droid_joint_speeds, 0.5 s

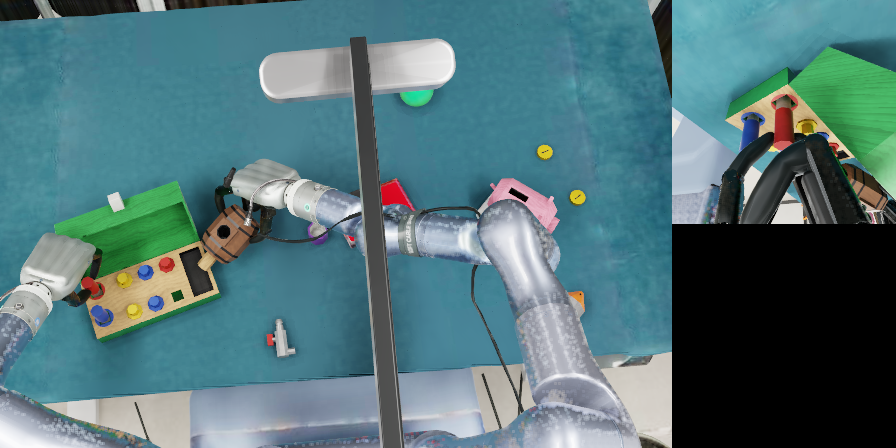R joints 81 -105 25 -54 -47 11 -12, 425 139 73, -43 52 -74, 76 65 1, 62, tips -13 87 129, -24 137 147, -25 78 85, -39 80 71, -56 81 63. L joints -36 -62 14 -84 82 55 -1, 349 379 69, -16 -45 -88, 94 -34 0, 17, tips 29 95 117, 54 114 139, 40 78 77, 54 79 64, 69 81 54. Camera -60 29 1331, 35 -3 -94, -9 -100 0

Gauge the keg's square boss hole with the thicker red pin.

[0.00, 0.00, 0.00, 0.00, 0.00, 0.00, 0.00, 0.84, 0.000, 0.000, 0.000, 0.000, 0.002, 0.000, 0.000, 0.000, 0.000, 0.000, 0.000, 0.000, 0.000, 0.000, 0.000, 0.01, -0.05, 0.00, 0.05, 0.00, 0.00, 0.00, 1.00, 0.000, 0.000, 0.000, 0.000, 0.000, 0.000, 0.000, 0.000, 0.000, 0.000, 0.000, 0.000, 0.000, 0.000, 0.000]
